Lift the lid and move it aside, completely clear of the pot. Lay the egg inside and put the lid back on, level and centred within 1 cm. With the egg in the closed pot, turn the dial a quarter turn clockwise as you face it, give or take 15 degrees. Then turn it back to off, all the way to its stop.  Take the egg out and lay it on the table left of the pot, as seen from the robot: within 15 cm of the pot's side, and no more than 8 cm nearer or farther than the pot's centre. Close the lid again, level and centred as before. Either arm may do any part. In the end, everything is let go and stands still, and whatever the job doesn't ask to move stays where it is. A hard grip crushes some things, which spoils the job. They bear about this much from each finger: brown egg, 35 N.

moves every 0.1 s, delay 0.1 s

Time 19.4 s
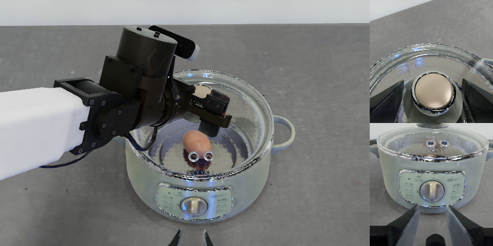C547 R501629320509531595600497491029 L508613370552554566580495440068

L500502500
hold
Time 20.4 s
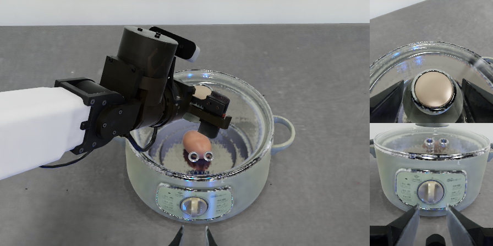C547 R502631323509526596600497491029 L508613369552555566580496440068

R499506517504500501500 L500497499
R499503519 L500497499
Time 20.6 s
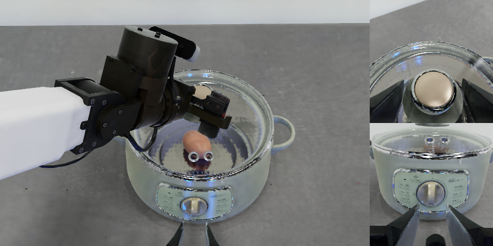C547 R502633326509524597600497491029 L508613369552555566580496440068

R499502519 L500497499
R498502512500498500479 L500497500
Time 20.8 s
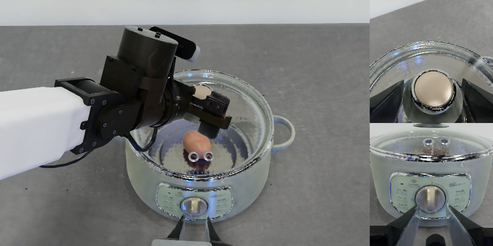C547 R503633330510521597599498490029 L508613369552555565580496440068

R497502505499498500479 L500498500
R498502502499499500490
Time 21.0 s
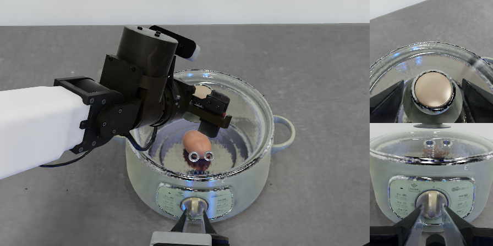C547 R502633331508522597600498492014 L508613369552554566580496440068

R500502501499500500495
R500502501500501509495
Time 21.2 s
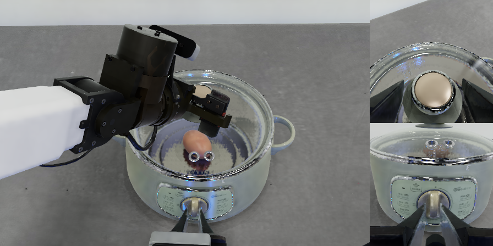C547 R502633331509522597600498492014 L508612369552554566580496440068

R500502501501502518495
R499502501503504536490
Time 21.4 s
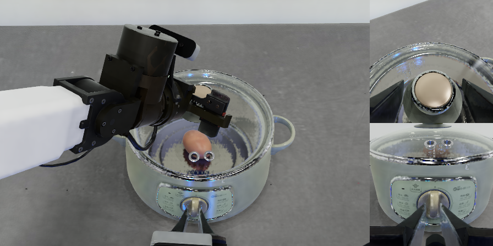C547 R502633331508522597599507490014 L508612369552554566580496440068

R499502502504506549490
R499502502504507559490
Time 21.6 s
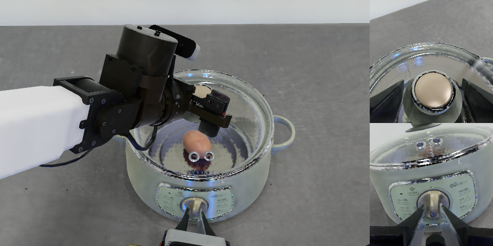C547 R502633331506521598593534487014 L508612369552554566580496440068

R498502502505507564490
R498501502505507565490
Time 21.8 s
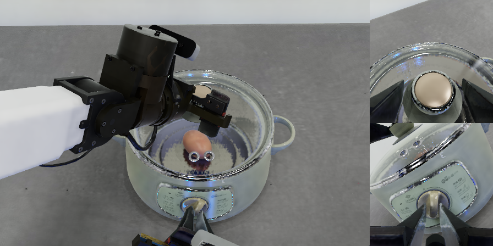C547 R502632331503520598572567484014 L508612369552554566580496440068

R497501502505507563504
R497501502503505550500
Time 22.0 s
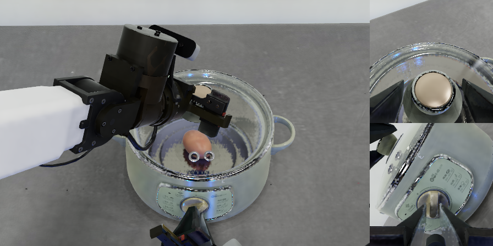C547 R502631331501517599540590484014 L508612369552554566580496440068

R497500502502503538490
R497501502501501522490
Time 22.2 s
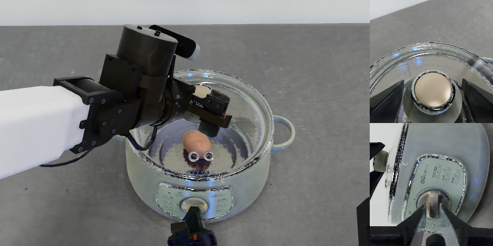C547 R502631332500516599521596484014 L508612369552554566580496440068

R497500502500499510504
R498500502500498504500
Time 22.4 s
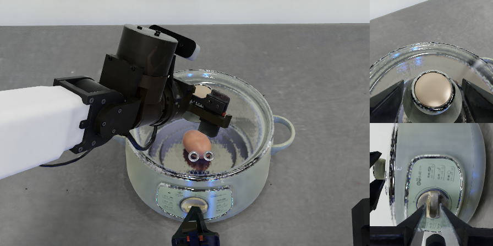C547 R502631332500515599509598485014 L508612369552554566580496440068

R497501502500498502490
R497500502
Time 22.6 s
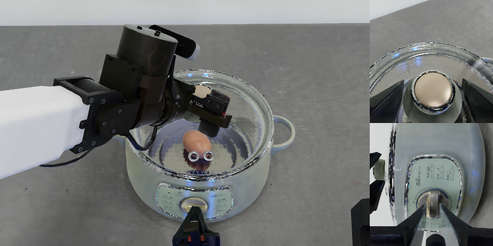C547 R502631332499515599508599485014 L508612369552554566580496440068

R497500502499499501504
R497500501
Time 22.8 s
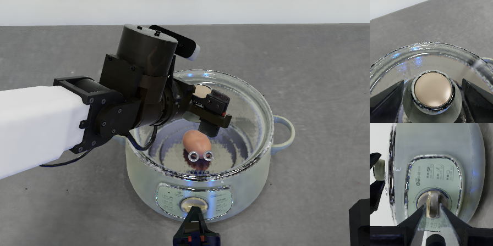C547 R502631332499515599508599485014 L508612369552554566580496440068

R497501501
R498501501500498500490
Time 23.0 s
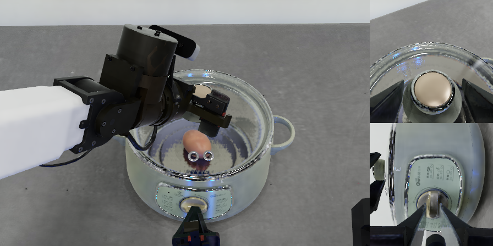C547 R502631332499515599508599485014 L508612369552554566580496440068

R497501500
R497500500500499500504
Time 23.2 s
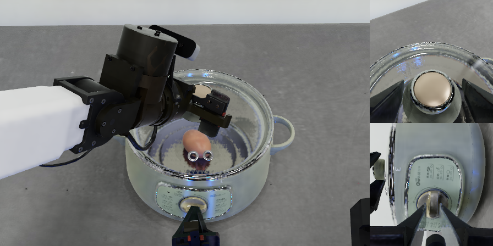C547 R502631332499515599508599485014 L508612369552554566580496440068

hold
hold
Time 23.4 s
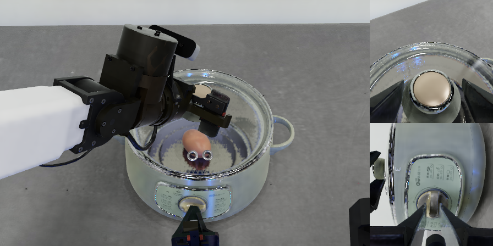C547 R502631332498515599508599485014 L508612369552554566580496440068

hold
hold
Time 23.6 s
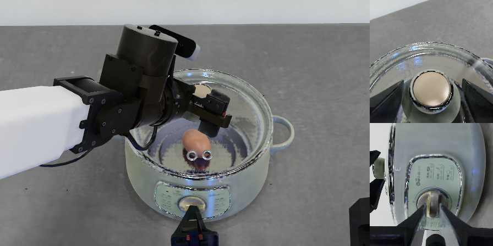C547 R502631332498515599508599485014 L508612369552554566580496440068

R500500500499498490500
R501500500498497481500
R500501500496495462500
